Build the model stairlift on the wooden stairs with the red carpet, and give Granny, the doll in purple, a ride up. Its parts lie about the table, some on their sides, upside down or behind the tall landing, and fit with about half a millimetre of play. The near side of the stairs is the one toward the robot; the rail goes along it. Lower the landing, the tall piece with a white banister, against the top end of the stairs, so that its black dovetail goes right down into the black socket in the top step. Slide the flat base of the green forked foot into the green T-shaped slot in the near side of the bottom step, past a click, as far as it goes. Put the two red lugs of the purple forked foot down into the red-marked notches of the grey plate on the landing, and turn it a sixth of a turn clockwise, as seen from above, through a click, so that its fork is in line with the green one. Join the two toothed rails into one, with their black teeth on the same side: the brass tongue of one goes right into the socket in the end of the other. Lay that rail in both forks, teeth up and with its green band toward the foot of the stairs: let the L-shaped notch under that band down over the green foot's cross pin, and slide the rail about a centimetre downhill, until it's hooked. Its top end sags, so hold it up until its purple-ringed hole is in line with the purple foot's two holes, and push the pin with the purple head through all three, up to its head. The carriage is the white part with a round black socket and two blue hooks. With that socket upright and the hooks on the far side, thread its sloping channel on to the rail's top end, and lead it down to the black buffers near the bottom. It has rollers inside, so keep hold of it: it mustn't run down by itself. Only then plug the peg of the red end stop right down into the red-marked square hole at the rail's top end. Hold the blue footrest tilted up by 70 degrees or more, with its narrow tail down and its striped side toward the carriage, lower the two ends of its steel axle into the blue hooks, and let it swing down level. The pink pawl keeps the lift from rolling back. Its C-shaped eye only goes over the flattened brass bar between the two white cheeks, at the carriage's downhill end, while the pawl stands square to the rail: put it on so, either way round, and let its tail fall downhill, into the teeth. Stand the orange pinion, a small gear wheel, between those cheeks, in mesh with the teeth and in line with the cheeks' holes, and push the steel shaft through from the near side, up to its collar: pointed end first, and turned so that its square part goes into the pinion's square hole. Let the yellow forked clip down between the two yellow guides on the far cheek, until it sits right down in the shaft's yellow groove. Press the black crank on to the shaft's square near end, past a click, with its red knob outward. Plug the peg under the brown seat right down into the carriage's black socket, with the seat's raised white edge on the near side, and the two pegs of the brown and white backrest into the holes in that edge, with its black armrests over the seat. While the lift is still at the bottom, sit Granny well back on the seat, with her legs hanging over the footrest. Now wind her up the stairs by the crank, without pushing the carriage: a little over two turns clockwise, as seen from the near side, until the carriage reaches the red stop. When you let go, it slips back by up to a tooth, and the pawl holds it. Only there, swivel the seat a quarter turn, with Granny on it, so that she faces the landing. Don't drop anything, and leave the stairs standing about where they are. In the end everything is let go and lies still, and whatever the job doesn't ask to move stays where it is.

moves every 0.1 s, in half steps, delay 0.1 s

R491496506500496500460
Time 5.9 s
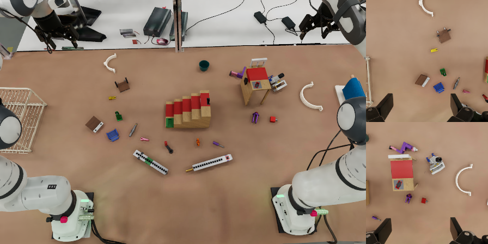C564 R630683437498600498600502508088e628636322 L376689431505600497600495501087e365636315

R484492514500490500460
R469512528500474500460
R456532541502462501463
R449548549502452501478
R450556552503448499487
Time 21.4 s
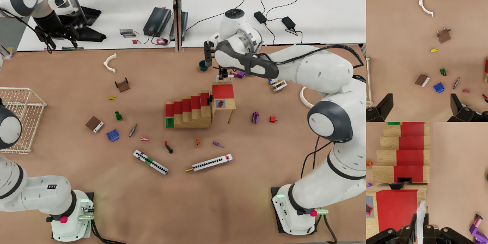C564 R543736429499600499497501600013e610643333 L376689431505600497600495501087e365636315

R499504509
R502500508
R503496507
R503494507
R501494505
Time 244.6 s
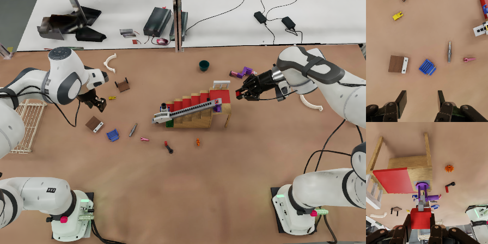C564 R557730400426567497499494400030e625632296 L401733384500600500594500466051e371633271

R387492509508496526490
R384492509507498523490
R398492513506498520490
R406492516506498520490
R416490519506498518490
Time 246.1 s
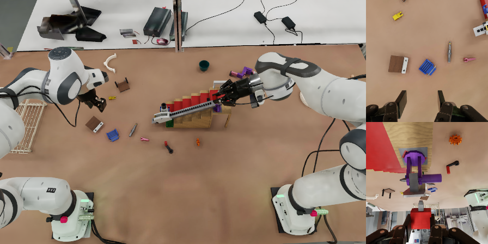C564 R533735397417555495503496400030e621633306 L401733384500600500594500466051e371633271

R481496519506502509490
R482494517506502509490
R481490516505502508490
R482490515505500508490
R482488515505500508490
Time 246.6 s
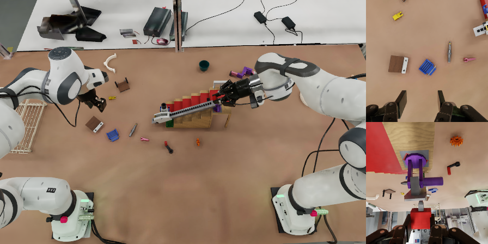C564 R533737398417555496503496400030e620633307 L401733384500600500594500466051e371633271

R482488515505500508490
R482490515505500508490
R486492512
R490496508
R495498504
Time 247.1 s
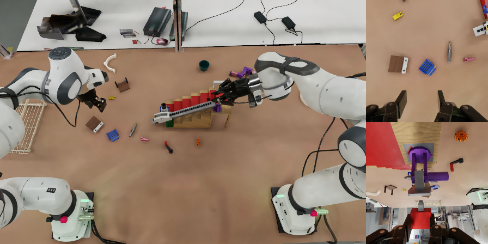C564 R531735400415552497503499400030e620633308 L401733384500600500594500466051e371633271

hold
hold
R504498498
R504498498
R504498498
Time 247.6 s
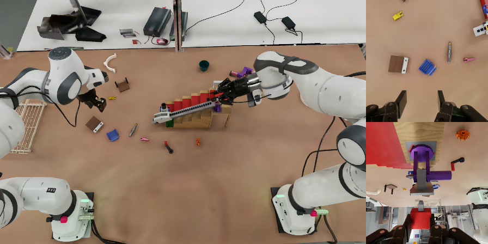C564 R531735400415552497503499400030e620633309 L401733384500600500594500466051e371633271

R502498497
R502498497
R502498497
R502498497
R502498497
R502498497
R502498497
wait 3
R503504495
R506508494503500502490
R509512494
R509514494
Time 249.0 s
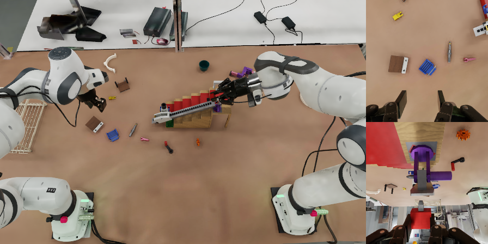C564 R531736400414551497503500400030e620633309 L401733384500600500594500466051e371633271

R508512495
R505508496
R501504498
hold
hold
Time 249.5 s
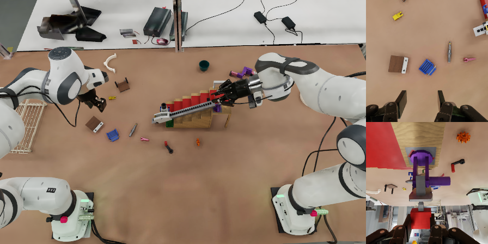C564 R532737400414551498503500400030e620633309 L401733384500600500594500466051e371633271

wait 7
R500502500
hold
R502504501
R502504501
R502504501
R503506502
R503506502
R505508503
R508512502
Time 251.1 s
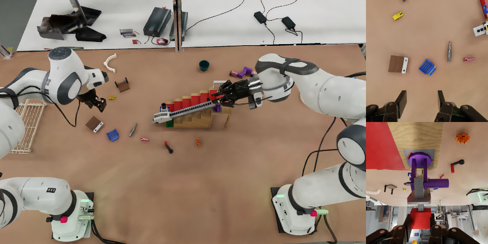C564 R532738399414551498503500400030e620633309 L401733384500600500594500466051e371633271

R511516505500502500490
R511518505
R511520505
R510520503
R510520503
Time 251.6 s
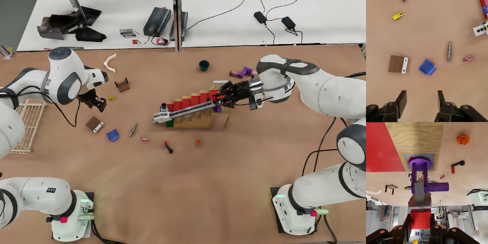C564 R533739399414551499502501400030e620633309 L401733384500600500594500466051e371633271

R512524503498500496490
R514526504
R515530502499500495490
R518532501500500493490
R515528502500500493490
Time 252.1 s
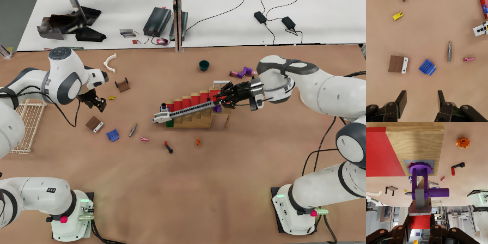C564 R534741399414551499502501400030e620633310 L401733384500600500594500466051e371633271

R515528502500500493490
R506516501499500495490
R499504502499500497490
R499504502
R499504502
R499504502
R499504502
R499504502
R499504502
R501504503
R501504503
R500502500498500499518 L495502504497496498526
R500502500498500499518 L493504508494492499526
R500500500498500499518 L490534513485480493526
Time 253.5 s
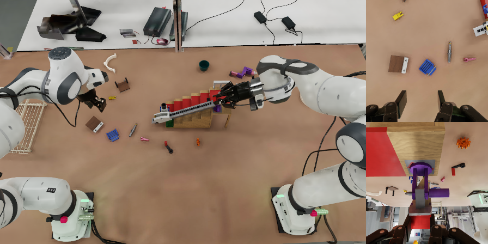C564 R534741399414551499502501400035e620633310 L400733384500600500594500467064e371633273

R503500499500500500513 L490562517477472488514
L495560516478476489500
R507496500 L500570519473470486500
R514492499 L506572520470466484500
R524486498 L508576521467460485500
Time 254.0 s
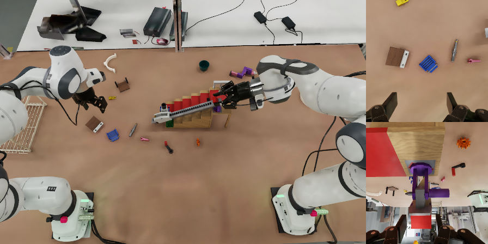C564 R534741399414551499502501400048e620633310 L397742386503599489598495480078e371632283

R535480500 L506578520463458484500
R548470499 L506578520462456486500
R557460495 L509576520461456488500
R562452491 L509574520460458489500
R562448486 L509572520460458489500
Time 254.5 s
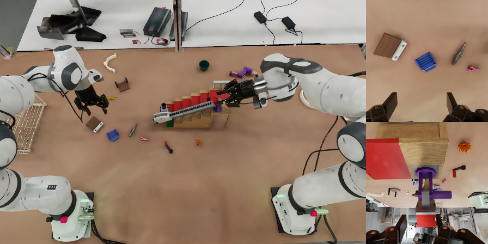C564 R540739402414552500501501400048e621633308 L394758388514594468599488510078e368634307

R568446480499498497500 L509572520459458491500
R573446476498498492500 L508572521458458493500
R588456474500498481500 L508572521458462496500
R599466471502498473500 L511572521460464497500
R586474470503498476500 L515558518467472496500
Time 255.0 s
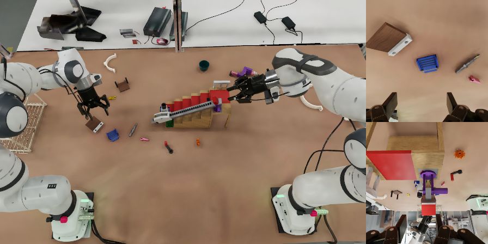C564 R551733402418558499503502400048e624632302 L393770390523584452594493533078e364641327

R589482470503498472500 L516564517467472496500
R594490468502498466500 L514570516465470500500
R578492472500498472500 L513556513472476500500
R580492476503498469500 L519560504480482497500
R587496476504498463500 L526562492486486496500
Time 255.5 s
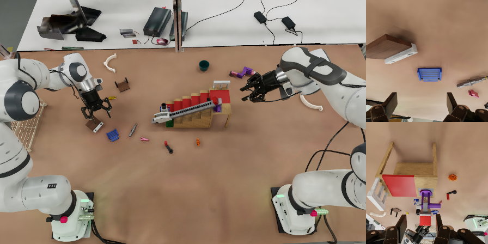C564 R566732401431573499505503400048e625632293 L392783392530574440588503547078e361653343

R597498475504496455500 L527542491490490497500
R601496477503498453500 L524522496497492498500
R601494477504498451500 L520506503501492498500
R601494477504496451500 L519498507504492498500
R602494478504496451500 L519496507504494498500
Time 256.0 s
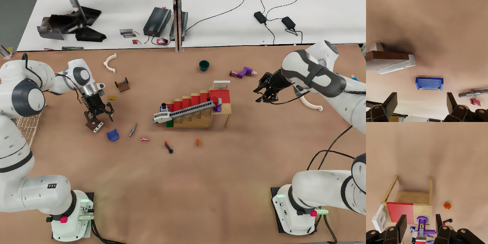C564 R585733399458591499509504401048e624632286 L393790390531570436587505549078e361658349

R605496477502496450500 L517496506504494498500
R577494477500498465500 L513496501
R576494476500498469500 L510496499
R576496476499498471500 L505496496
R580496476498498468500 L501496494
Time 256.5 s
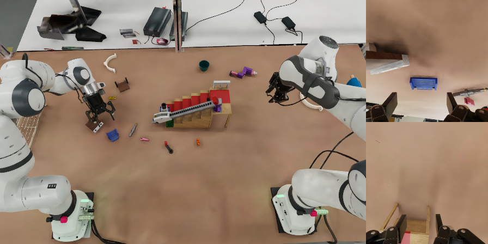C564 R599733399481598501513504401048e621633282 L395790392534571438586503551078e361658349

R562496475498500476500 L497496493
R555494475498500480500 L497496493
R549494473499500483500 L496496495
R549494473498500485500 L496498495
R545496471497500486500e497504475
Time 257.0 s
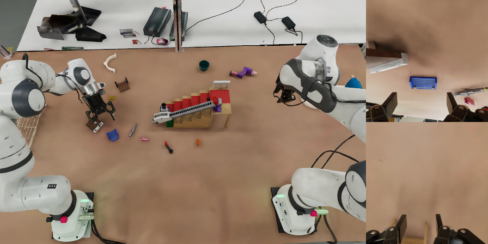C564 R608733399492600501515503401048e620633282 L395790391534571438586504552078e361658348

R543496472497502486500
R540496473497502489500
R539496474497502489500
R539494474497502489500
R537494473498502492500
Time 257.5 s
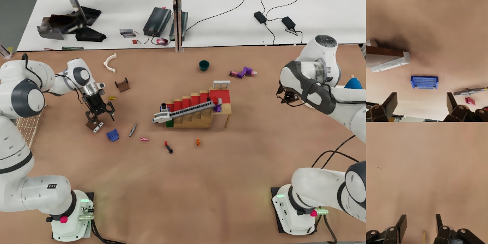C564 R612734398498600501516501401048e620633281 L395790391534571439586504552078e361657348

R530494474497502493500
R526494473
R523494474
R522494476
R522494476
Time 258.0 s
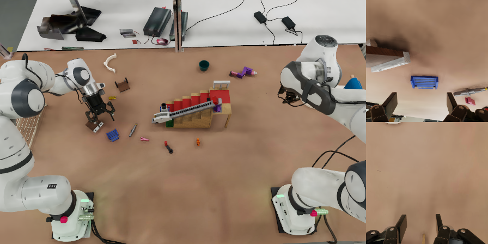C564 R613734398499600501516501401048e620633281 L395790391534571439586504552078e361657348

R518494478
R512494484
R505496491
hold
hold
